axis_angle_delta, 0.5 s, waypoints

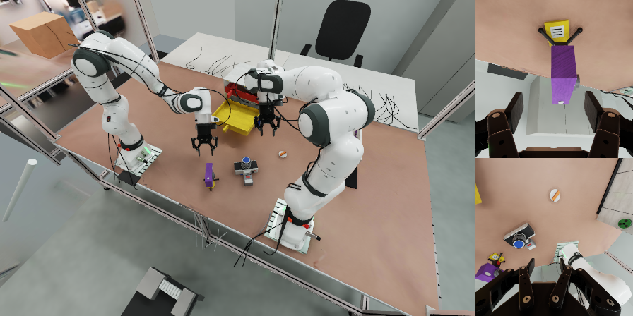R 261 -239 283, -42 -31 -85, 10 -95 29, 62. L 68 41 180, -58 -31 -75, 46 -89 0, 68. Camera -466 -403 1069, 53 25 -81, 43 -90 0

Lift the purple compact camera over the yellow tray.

right position: -5.6 3.7 -0.5; rotation: 0.67 0.47 0.57 15.9; gripper: 6.2
left position: 0.7 -1.1 -0.3; rotation: -0.28 0.90 0.35 1.0
